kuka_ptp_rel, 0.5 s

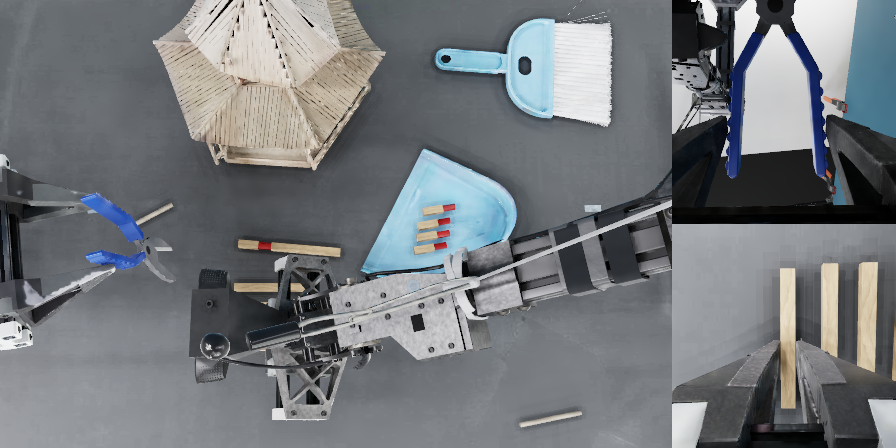R joints 10 32 3 -5 32 12, -77 62 17, -1 40 -92, 100 2 0, 7. L joints -40 -38 79 112 57 42, -13 197 207, 21 -97 -12, 98 22 -4, 52. Camera -171 -8 809, 27 1 -96, 2 -100 -1

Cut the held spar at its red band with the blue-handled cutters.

R: PTP_REL {A1 -0.07, A2 0.20, A3 -0.16, A4 0.12, A5 0.08, A6 -0.18}
R: GRIP(0.0)
L: PTP_REL {A1 0.07, A2 0.15, A3 -0.07, A4 0.25, A5 0.11, A6 0.14}
L: GRIP(49.2)
